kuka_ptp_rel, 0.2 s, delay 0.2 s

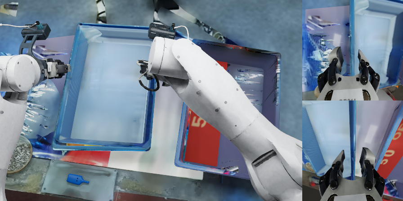R joints -23 -87 28 -56 -32 52 75, 581 12 116, 34 14 -93, -10 -98 -18, 46. L joints 50 -64 -71 -71 43 4 -72, 611 286 115, 52 -22 -83, -8 -98 20, 46. Camera 178 32 891, 39 -1 -92, -2 -100 0

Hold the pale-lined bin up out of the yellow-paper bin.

R: PTP_REL {A1 -0.99, A2 -0.57, A3 0.32, A4 1.10, A5 0.05, A6 -0.68, A7 -1.45}
R: GRIP(45.2)
L: PTP_REL {A1 0.67, A2 -0.48, A3 0.30, A4 0.75, A5 0.34, A6 -0.28, A7 1.36}
L: GRIP(45.1)
